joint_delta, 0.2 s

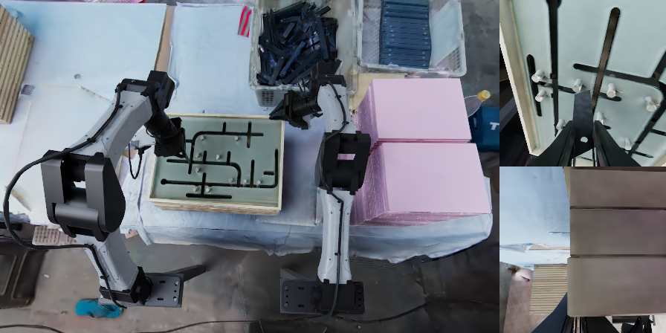R joints 0 164 139 -65 -50 89, 521 -102 162, 0 76 -65, -100 -1 -1, 6. L joints -6 122 93 -70 12 -103, 359 157 246, -18 -19 -97, 97 12 -20, 16. Camera 103 -48 1006, 28 2 -96, 4 -100 -1

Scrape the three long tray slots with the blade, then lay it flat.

R500500500500500500494 L493519506496486504484
